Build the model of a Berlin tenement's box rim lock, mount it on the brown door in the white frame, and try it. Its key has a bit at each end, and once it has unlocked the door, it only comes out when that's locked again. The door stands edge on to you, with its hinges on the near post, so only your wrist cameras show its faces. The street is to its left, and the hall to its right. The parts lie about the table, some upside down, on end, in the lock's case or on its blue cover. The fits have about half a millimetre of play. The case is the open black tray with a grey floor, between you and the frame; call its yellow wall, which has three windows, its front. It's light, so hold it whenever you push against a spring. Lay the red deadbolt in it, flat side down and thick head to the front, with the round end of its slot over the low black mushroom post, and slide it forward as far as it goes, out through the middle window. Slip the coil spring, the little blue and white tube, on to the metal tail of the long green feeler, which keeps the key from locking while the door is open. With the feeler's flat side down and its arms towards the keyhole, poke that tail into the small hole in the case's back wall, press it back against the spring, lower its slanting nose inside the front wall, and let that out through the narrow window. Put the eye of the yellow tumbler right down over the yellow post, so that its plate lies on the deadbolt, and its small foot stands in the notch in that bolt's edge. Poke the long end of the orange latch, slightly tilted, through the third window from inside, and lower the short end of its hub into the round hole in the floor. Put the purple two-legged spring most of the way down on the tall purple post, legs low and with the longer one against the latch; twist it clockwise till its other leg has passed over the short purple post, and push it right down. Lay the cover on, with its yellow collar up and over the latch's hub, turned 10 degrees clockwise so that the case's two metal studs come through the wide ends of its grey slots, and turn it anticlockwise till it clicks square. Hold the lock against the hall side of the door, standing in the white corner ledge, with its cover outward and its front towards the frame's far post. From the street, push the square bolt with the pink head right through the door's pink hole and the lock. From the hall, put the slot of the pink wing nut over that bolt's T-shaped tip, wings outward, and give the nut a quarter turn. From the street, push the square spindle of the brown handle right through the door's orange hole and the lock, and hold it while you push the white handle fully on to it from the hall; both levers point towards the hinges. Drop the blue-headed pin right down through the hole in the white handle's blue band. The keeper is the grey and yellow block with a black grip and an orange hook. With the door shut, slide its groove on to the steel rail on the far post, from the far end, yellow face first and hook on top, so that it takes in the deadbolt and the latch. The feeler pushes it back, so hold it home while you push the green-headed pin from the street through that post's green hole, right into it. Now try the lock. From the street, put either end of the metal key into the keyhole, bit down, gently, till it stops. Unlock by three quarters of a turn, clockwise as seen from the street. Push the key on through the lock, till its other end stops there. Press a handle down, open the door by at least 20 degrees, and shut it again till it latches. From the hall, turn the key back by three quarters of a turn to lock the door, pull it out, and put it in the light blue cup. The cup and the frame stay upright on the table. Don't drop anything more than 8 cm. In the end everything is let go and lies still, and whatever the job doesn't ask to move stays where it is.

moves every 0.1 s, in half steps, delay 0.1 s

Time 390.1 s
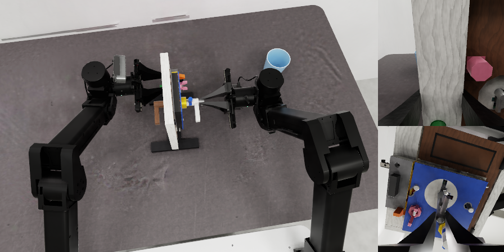C569 R508657327400502491510528405009 L484655341599497510510502401042

R511500501504502499491 L500506500
R511500503494502499491 L500506500
R517502504492500500491 L500506500
R519500503 L500506500
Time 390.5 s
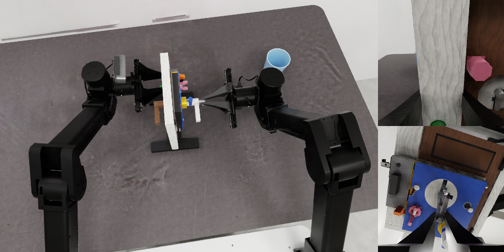C569 R508657327400503491510529405009 L484655341599497510510502401042

R521500503 L500506500
R500500500500500500491 L500506500
R500500500 L500506500
L500506500
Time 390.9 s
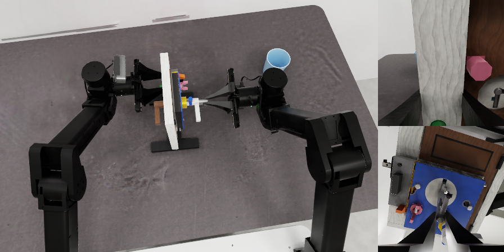C569 R510657327400502491510528405009 L484655341599497510510502401042

L500506500
L500506500
L500506500
R496498499504498501491 L500506500
R498498499508498500491 L500506500
R502498500511498501491 L500506500
R502498500498500500491 L500506500
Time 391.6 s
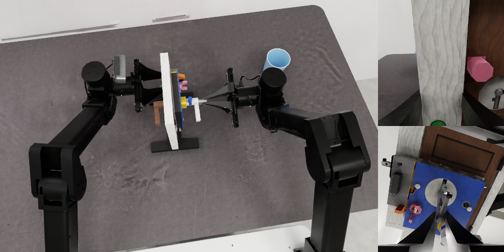C569 R509657327401502490510531405009 L484655341599497510510502401042

R502496501487500499491 L500506500
R504498501498500500491 L500506500
R504502499511500501491 L500506500
R506500499502500501491 L500506500
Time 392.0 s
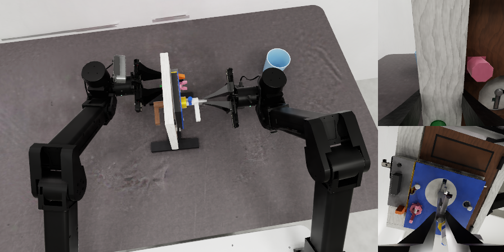C569 R509657327400502490510529405009 L484655341599497510510502401042

R506500499489500499491 L500506500
R506498501498498499491 L500506500
R506498501510498500491 L500506500
R513500501511500501491 L500506500
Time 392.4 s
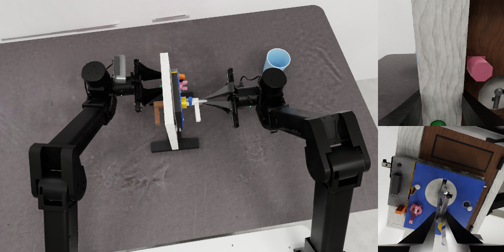C569 R510657327401502490510530405009 L484655341599497510510502401042

R519500502 L500506500
R517498502500500500491 L500506500
R517498502 L500506500
R517498502 L500506500
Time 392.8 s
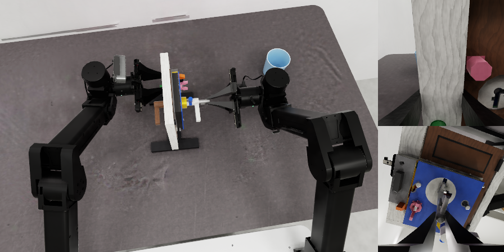C569 R512658327401502490510532406009 L484655341599497510510502401042

R517498502 L500506500
R517498502498500500491 L500506500
R517496502 L500506500
R515496502 L500506500
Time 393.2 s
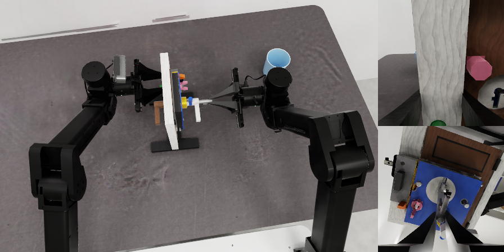C569 R514658327401502490510531406009 L484655341599497510510502401042

R515496502498500500491 L500506500
R517496502 L500506500
R515496501 L500506500
R508496500 L500506500
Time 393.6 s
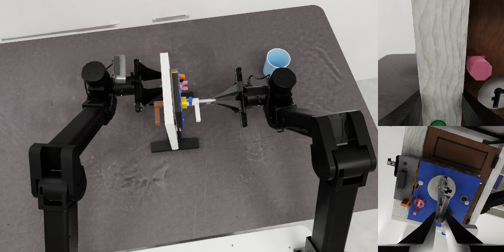C569 R516658328400502491509529405009 L484655341599497510510502401042

R502498500 L500506500
L500506500
R502496500 L500506500
R502494500 L500506500
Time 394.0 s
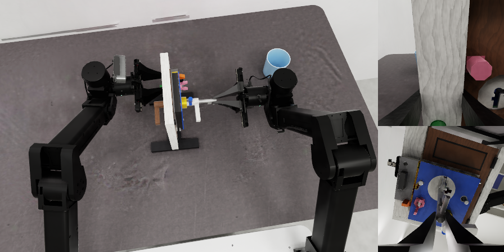C569 R517658328400502491509529405009 L484655341599497510510502401042

R502496500 L500506500
R502496500 L500506500
L500506500
L500506500
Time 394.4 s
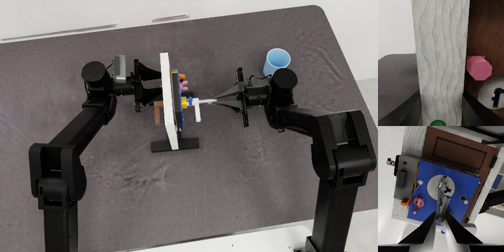C569 R517658328400502490510530405009 L484655341599497510510502401042

L500506500
L500506500
L500502500
L500500498500500500490
L500500498500500500514
L500500500500500500514
L500500500500500500512
L500486502
L500482502508498498500
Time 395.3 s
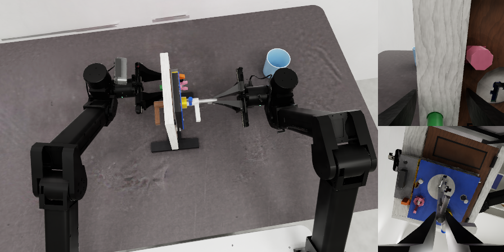C569 R517658328400502490510530405009 L484658340600498509509498400055

L499484502506500499500
L500486502
R505492530506508499491 L482494500
R510484557510518500491 L462498497
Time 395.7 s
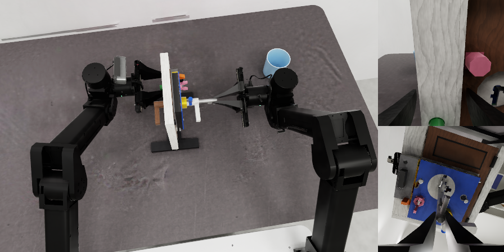C569 R517658328400502490510530405009 L484656340600497509509502400055

R522474589518530500491 L448498496
R531472608522540499491 L448496496
R541476618524544488491 L459496494
R547480616524544480491 L468496494
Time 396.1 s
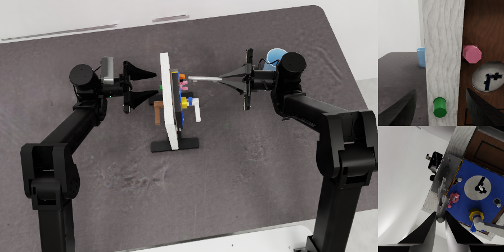C569 R521651342400502505496540409009 L476656340599497510510501401055

R558480609526542471491 L482496494
R566474601526542465491 L493498498
R580476591527542452491
R589480583529542443491
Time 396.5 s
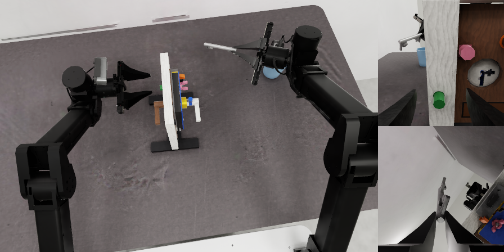C569 R531646363407514534480556420009 L471655340600497509509502400055

R593490559527536425491
R594500541521532410491
R584510508512520400491
R577516485507510395491
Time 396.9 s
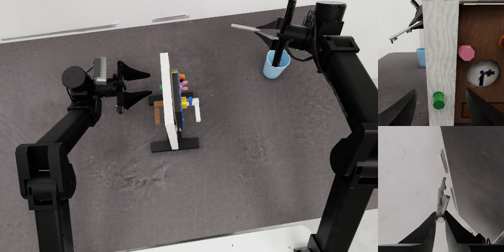C569 R549640376431542559491576435009 L471655339600497509509502400055

R572518459497500396491
R573512445491492395491
R569504438487486406491
R565498439486484417491
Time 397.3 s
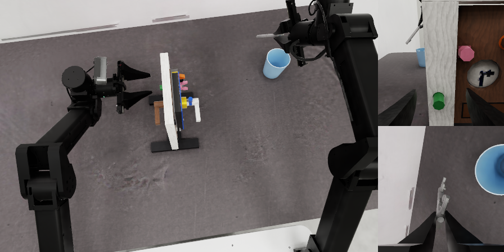C569 R561640371469573560537568437009 L471655339600497509509502400055

R547512456488488443491
R530526472491492465491
R516522490496494483491
R508508500500498490491
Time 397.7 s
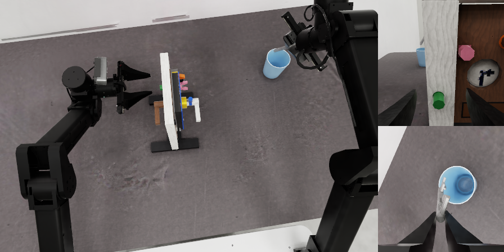C569 R570642361494585552564544437009 L471655339600497509509502400055

R505498503502500493491
R505498503
R503498503
R503498503
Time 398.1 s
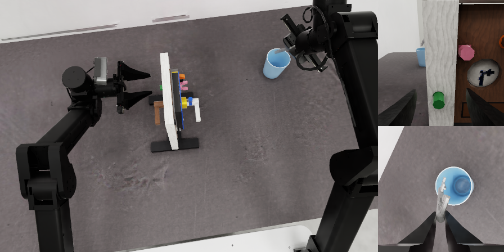C569 R570643361495585552565542437009 L471655339600497509509502400055

hold
hold
hold
hold
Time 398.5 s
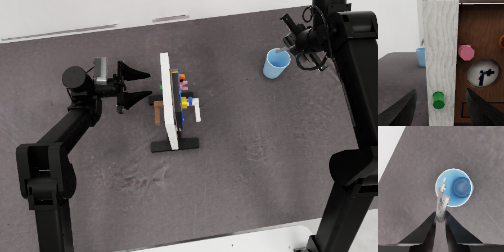C569 R570642362497585553566542438009 L471655339600497509509502400055

hold
R501520504
R504538507
R503552505
R503546503
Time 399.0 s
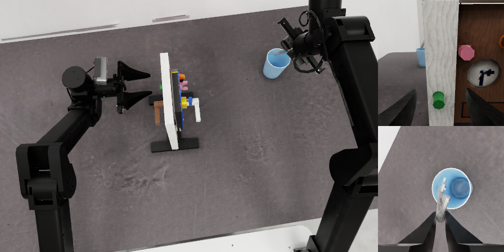C569 R570648362497585552566541437009 L471655339600497509509502400055

R501536504
R501516506
R501512504
R502516501
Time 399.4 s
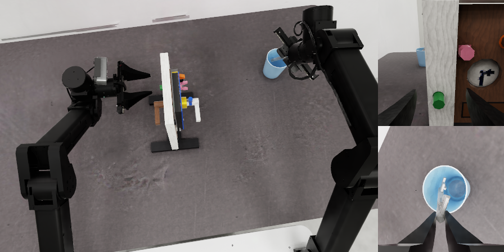C569 R570654362497585552566541437009 L471655339600497509509502400055

R502520500
R502514500
R502512500
R502512500
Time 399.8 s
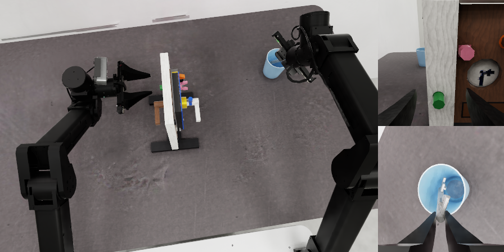C569 R570658362497585552566541437009 L471655339600497509509502400055

R502512501
R502510501
R502506500
hold
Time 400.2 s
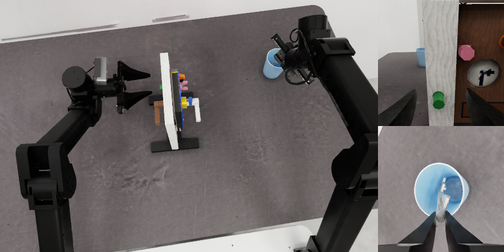C569 R570661363497585553566541438009 L471655339600497509509502400055

hold
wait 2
R501504498499498502491
R501510498
R500514498
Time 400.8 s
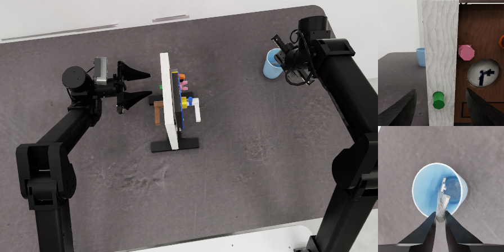C569 R571662362497585553566541438009 L471655339600497509509502400055

R496514499
R496508501
R496502501
R496500501
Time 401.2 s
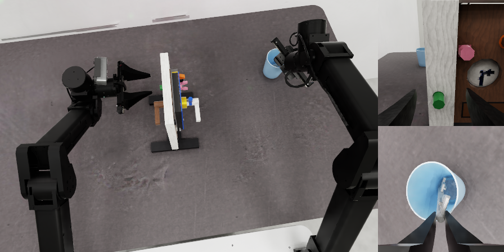C569 R571664362496585552566541438009 L471655339600497509509502400055

R496500499
R496500499
hold
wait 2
R500500500
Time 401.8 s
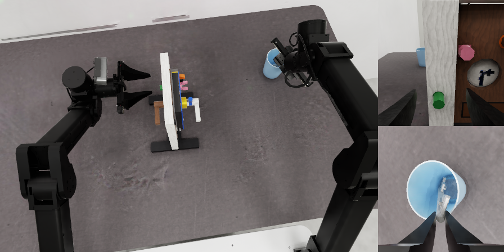C569 R571664362496585552566542438009 L471655339600497509509502400055

R500500500500500500517
R500500500500500500517
R500500500500500500513
hold
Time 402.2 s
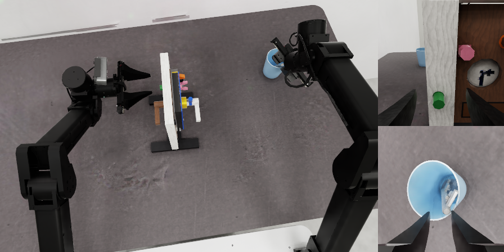C569 R571664362495585552566542438023 L471655339600497509509502400055

hold
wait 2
R501486489
R503472481
R502462477
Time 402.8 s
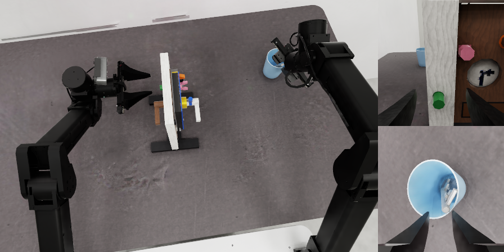C569 R571662361495585552566542438025 L471655339600497509509502400055

R504464476
R504470474
R503470472
R504482483
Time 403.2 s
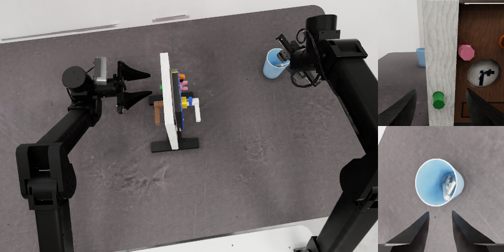C569 R571655357495585553566542438025 L471655339600497509509502400055

R502494491
R501504498
R501504498
hold
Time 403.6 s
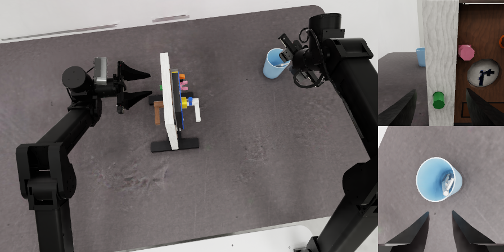C569 R571653356495585553566542438025 L471655339600497509509502400055

hold
hold
hold
hold
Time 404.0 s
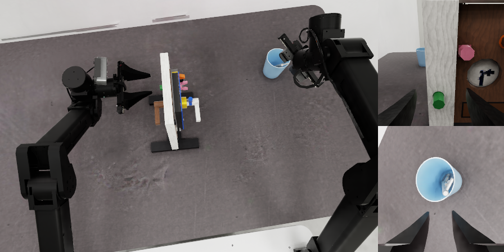C569 R571653356495585553566542438025 L471655339600497509509502400055

hold
hold
hold
hold
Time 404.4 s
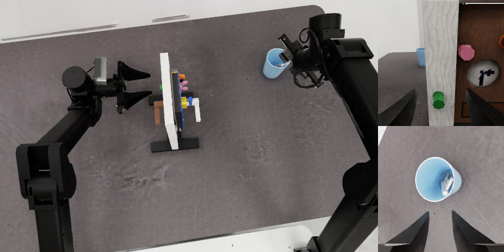C569 R572653356495585553566542438025 L471655339600497509509502400055

hold
hold
hold
hold
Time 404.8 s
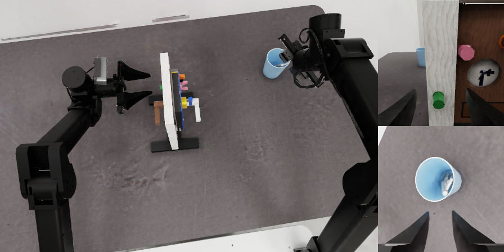C569 R572653356495585553566542438025 L471655339600497509509502400055

done
